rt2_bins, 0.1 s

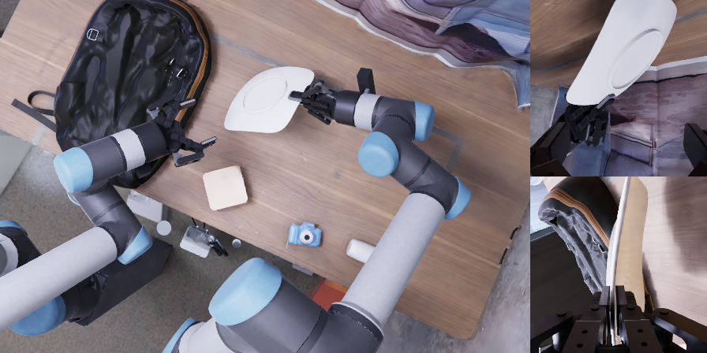R 666 -91 185, -9 88 -47, -34 -47 -82, 4. L 521 72 262, 68 -54 -50, 61 79 -3, 85. Camera 419 -118 1252, 5 2 -100, 40 -92 0

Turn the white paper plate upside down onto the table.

0 128 128 124 133 121 133 255 128 128 128 128 128 128 0
